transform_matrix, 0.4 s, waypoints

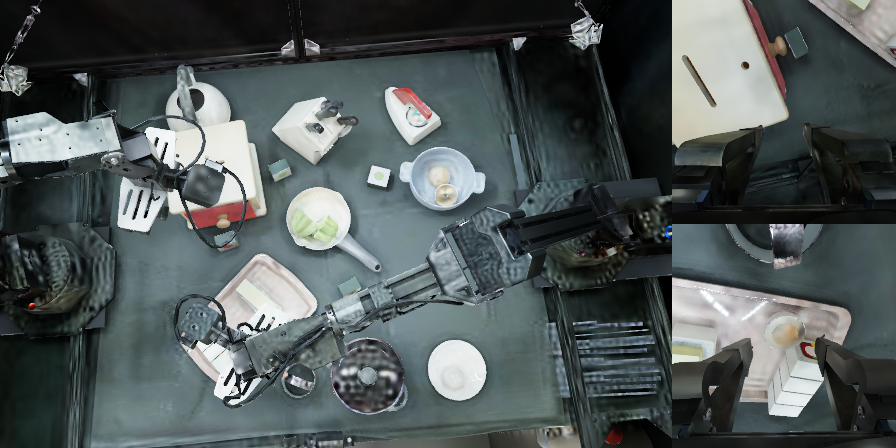R -166 123 49, 3 26 -97, -84 54 12, 50. L 80 227 162, -1 0 -100, -97 25 1, 34. Camera -191 -25 909, 27 -2 -96, -9 -100 -1
right matrix: -0.549 -0.835 0.029 -0.166 -0.804 0.537 0.257 0.123 -0.230 0.118 -0.966 0.049; gripper: 0.050
left matrix: -0.254 -0.967 -0.009 0.080 -0.967 0.254 0.004 0.227 -0.001 0.010 -1.000 0.162; gripper: 0.034

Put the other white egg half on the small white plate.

right matrix: -0.545 -0.838 0.028 -0.166 -0.807 0.533 0.253 0.122 -0.227 0.115 -0.967 0.039
left matrix: -0.254 -0.967 -0.006 0.081 -0.967 0.254 0.006 0.226 -0.004 0.007 -1.000 0.162; gripper: 0.033
